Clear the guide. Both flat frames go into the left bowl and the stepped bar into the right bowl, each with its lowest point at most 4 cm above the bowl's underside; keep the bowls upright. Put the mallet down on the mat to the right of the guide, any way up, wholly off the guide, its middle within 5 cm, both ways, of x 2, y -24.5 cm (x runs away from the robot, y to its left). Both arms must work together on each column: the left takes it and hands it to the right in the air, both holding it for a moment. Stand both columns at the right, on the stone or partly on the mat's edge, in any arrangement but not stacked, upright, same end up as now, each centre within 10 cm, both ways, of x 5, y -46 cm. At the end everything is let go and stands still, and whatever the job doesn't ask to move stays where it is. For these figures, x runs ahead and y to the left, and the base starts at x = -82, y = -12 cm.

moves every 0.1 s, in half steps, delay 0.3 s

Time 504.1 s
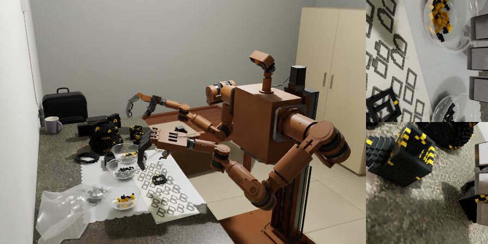C520 R430682772486586451567472431075e561707762 L474678613491596525428511431068e580684537 E491543

L508522515e504506507
L501502504
hold
hold
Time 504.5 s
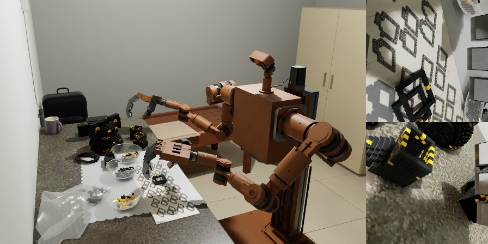C520 R430682772486586451567472431075e561707762 L478695624491597523425508435068e584689542 E491543

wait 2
L499508498497500497500e498498499
L497530495486500492500e492494506
L495554494473498486500e487490515
L496564493464498481500e483486522
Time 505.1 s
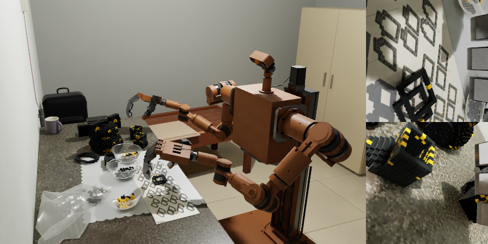C520 R430682772486586451567472431075e561707762 L478696624492597522425508435068e584688543 E491543

L500562492464500479500e483486524
L502550494470502483500e486488519
L501532496481502488500e490492512
L502512501493502496500e496496505
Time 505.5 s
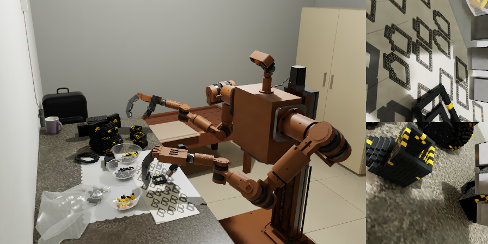C520 R430682772486586451567472431075e561707762 L477706622502600501426502432068e582687545 E491543

hold
hold
hold
hold
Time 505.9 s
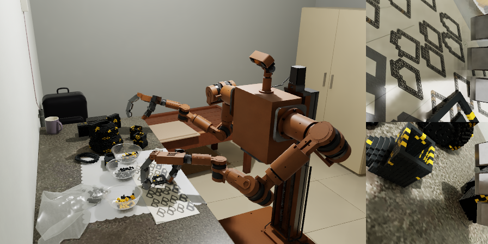C520 R430682772486586451567472431075e561707762 L477711621508599488425498433068e580685548 E491543

hold
L502502501
L504502499
L504502499
L502504501
L500504500
L500504500
L501504498
L501504498
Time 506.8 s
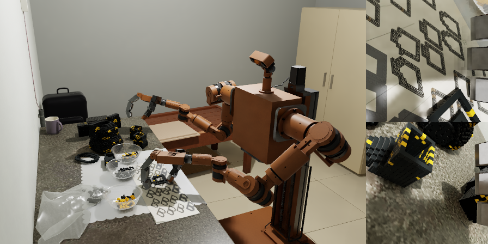C520 R430682772486586451567472431075e561707762 L477711621507599488425498434068e580685547 E491543

L502504501
L502506501
L500500500
L500500500
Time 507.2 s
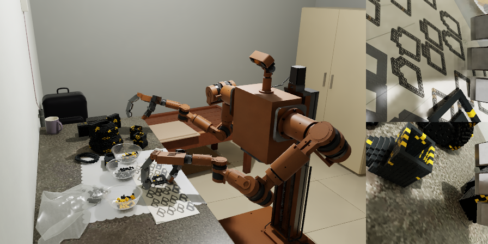C520 R430682772486586451567472431075e561707762 L477712621507599488425497434068e580685547 E491543

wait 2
L502500501
L503500503
L503502503501498498492
L504504501501498498492
L502504501
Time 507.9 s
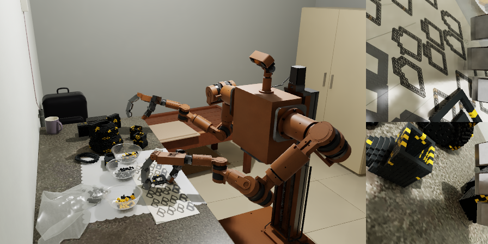C520 R430682772486586451567472431075e561707762 L477712621507599488425497434068e580686548 E491543

L500502500501500498492
L500500500501500496494
L500500500
hold
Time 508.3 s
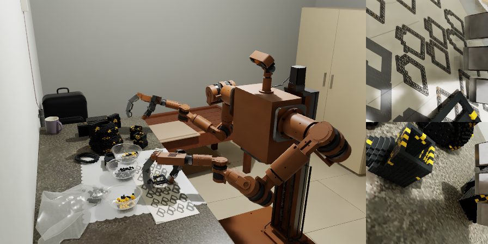C520 R430682772486586451567472431075e561707762 L478713622508599489426498433056e580686548 E491543

hold
hold
hold
hold
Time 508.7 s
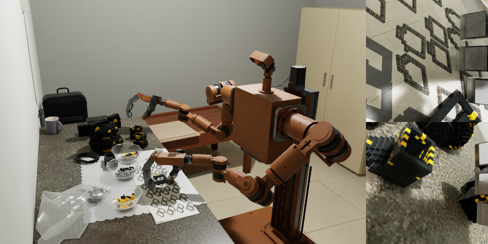C520 R430682772486586451567472431075e561707762 L478713622510599489426500433053e580686548 E491543

L500500500501500498500
L500500500501500498491
L500500500502500499491
hold
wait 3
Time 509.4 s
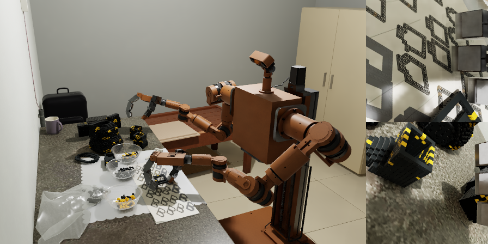C520 R430682772486586451567472431075e561707762 L478713622510599490426501433044e580686548 E491543

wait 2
L500494500496500505500
L502490501494502513500
L502482501496502513500
L501474498495502511500
L501442498496500505500
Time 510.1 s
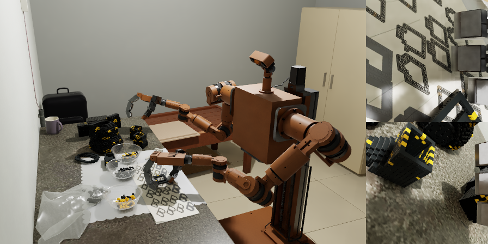C520 R430682772486586451567472431075e561707762 L478712622507599488425497434044e580686548 E491543

L500414500
L498402499
L499402502
L499442502
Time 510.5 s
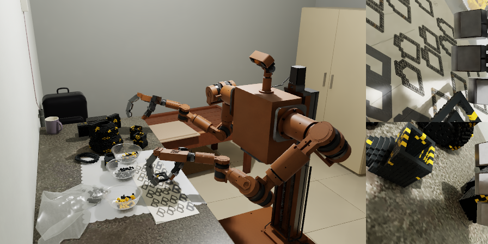C520 R430682772486586451567472431075e561707762 L479703621503599485425492434044e579684547 E491543

L499482502
hold
hold
hold
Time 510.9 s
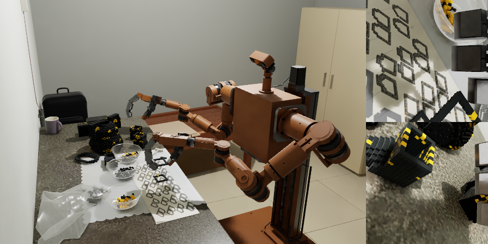C520 R430682772486586451567472431075e561707762 L478689622502599486425492434044e575680547 E491543

hold
L496496499501502502500e501500496
L486486498500502506500e499498496
L471472498499504510500e497494497
L457458496500506515500e493490494
L448448493499508516500e492488491
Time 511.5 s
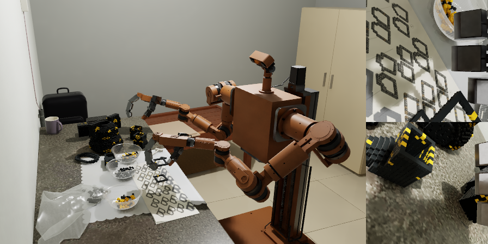C520 R430682772486586451567472431075e561707762 L477689622500599486425491435044e575680547 E491543

L441440487497510518500e491486489
L439436487496512520500e489484487
L436438484492512521500e487482486
L437442480488514519500e487478486
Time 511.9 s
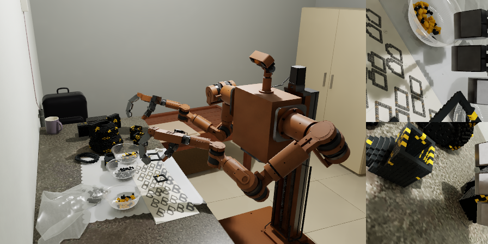C520 R430682772486586451567472431075e561707762 L467679621489598487422483439044e574678545 E491543

L439450474485516515500e486478483
L441462466481516509500e487476482
L447476462478516504500e487474482
L451492455477516500500e487474482
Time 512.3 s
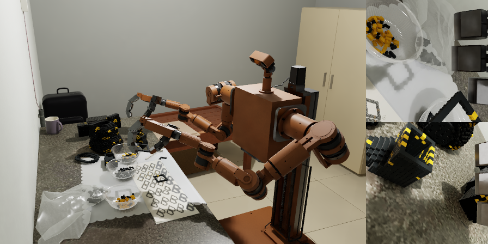C520 R430682772486586451567472431075e561707762 L454667617474595482420469449044e572674542 E491543

L457506446477514493500e487472482
L463520435474510488500e487472482
L472528432478510483500e489472482
L480536426481508478500e489472482
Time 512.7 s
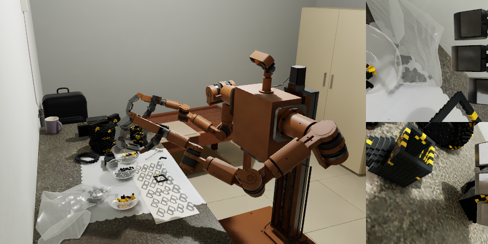C520 R430682772486586451567472431075e561707762 L445665609472592473415463462044e569670539 E491543

L486542417480504476500e489474482
L495544417482502474500e490476485
L504542420484500475500e492478485
L511540426488498476500e492480485
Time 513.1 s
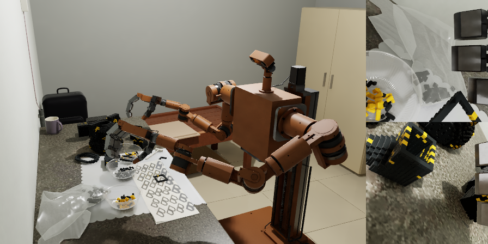C520 R430683772486586452567472431075e561706761 L440672595482590461408470473044e567664536 E491543

L513534435490498476500e493482488
L513526448493498479500e494484492
L511518462496498486500e496490493
L507510477498500493500e498494493
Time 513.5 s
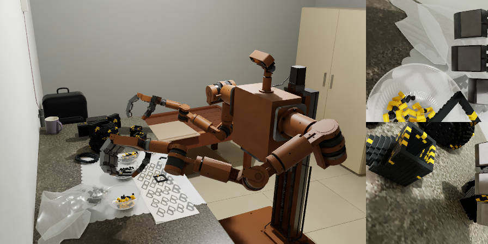C520 R430683772486586452567472431075e561706761 L441681579499588452404485475044e566660533 E491543

L503502490e499498498
hold
hold
hold
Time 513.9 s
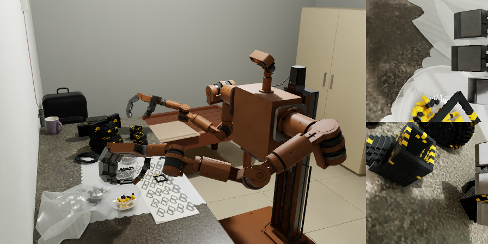C520 R430683772486586452567472431075e561706761 L443685572507586450403493475044e565658532 E491543

hold
L498516499e500506506
L497554497e506526516
L495582494e511540526
L501574498e510536524
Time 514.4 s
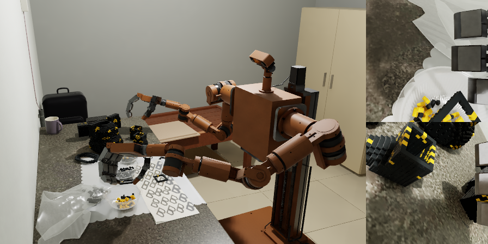C520 R430683772486586452567472431075e561706761 L443684571506586450403493475044e565658532 E491543

L501534502e505516512
L501510502
hold
hold
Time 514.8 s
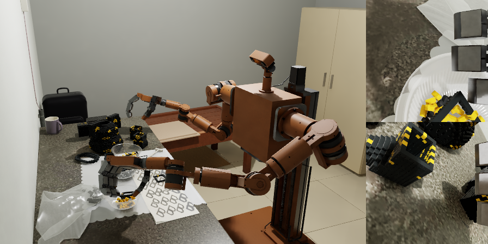C520 R430683772486586452567472431075e561706761 L442699570507586449403493475044e567664535 E491543

hold
L502496499500500500521
L504494499500500500521
L502496501498500499505
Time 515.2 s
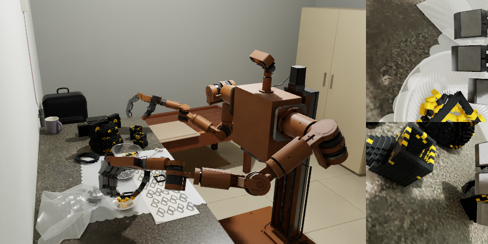C520 R430683772486586452567472431075e561706761 L442699570507586450403493475044e567665536 E491543

L501498498
L501486498
L500474500
L500442500
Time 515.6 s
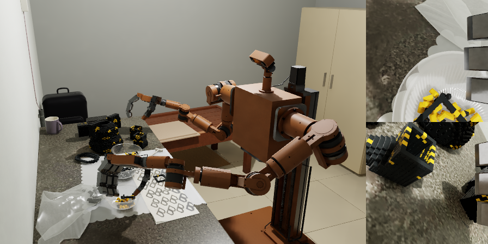C520 R430683772486586452567472431075e561706761 L443698571507586450403493475063e567664535 E491543

L500416500
L499404498e484460497
L499404498e484460506
L499444498
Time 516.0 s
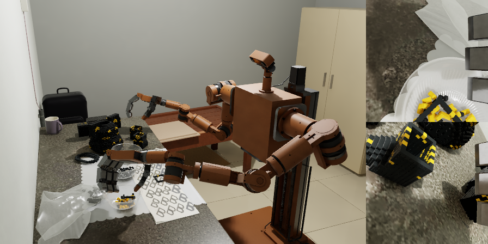C520 R430683772486586452567472431075e561706761 L443690571508586450403494475064e566660534 E491543

L500484500
hold
hold
hold
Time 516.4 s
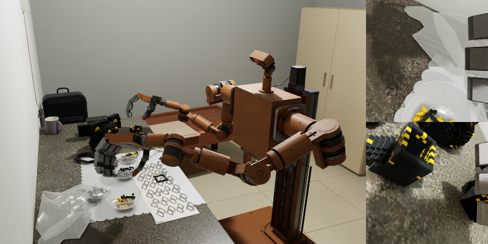C520 R430683772486586452567472431075e561706761 L442673570506586449404492475064e563653533 E491543

hold
L499500504e500502500
L496500513503500503500e501506502
L493502525504498507500e505514506
L489506537505498510500e506520508
L488506551509500513500e507524510
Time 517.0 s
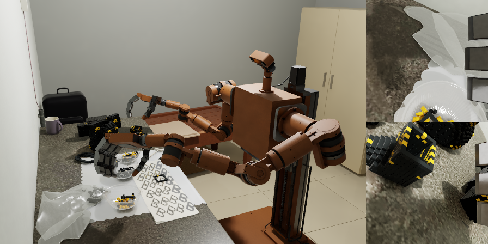C520 R430683772486586452567472431075e561706761 L442674571506586450404492474064e563654534 E491543

L491508562512498516500e509530513
L494508571514498517500e512534516
L499508577516496517500e513536518
L503508582518496518500e515538521
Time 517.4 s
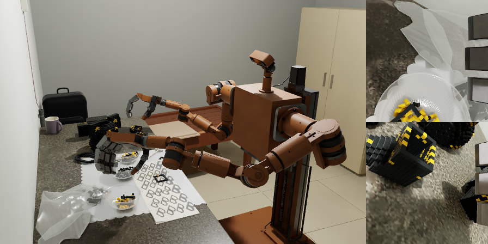C520 R430683772486586452567472431075e561706761 L440675580498589455405484472064e565659536 E491543

L509508584520494518500e518540524
L519508587525492515500e520542524
L528506583525492514500e522542525
L534508576525490514500e524542526
